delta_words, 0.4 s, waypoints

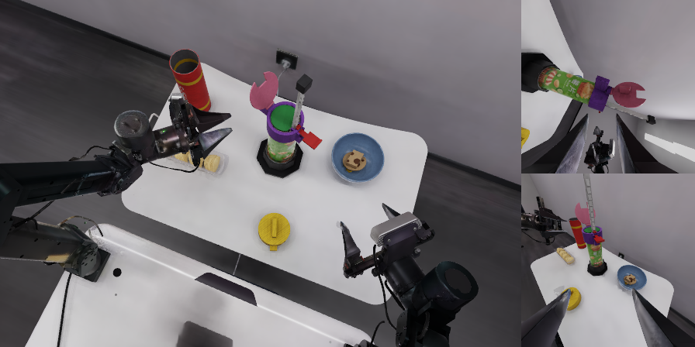R 196 670 122, -37 34 86, 92 0 39, 87. L -72 683 323, 91 15 39, 0 -94 35, 38. Camera 912, 0 95 30, 100 0 0

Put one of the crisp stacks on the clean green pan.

R right 0 tipaway 0 open 1 L left 13 down 34 near 19 tipaway 1 cw 13 tipleft 25
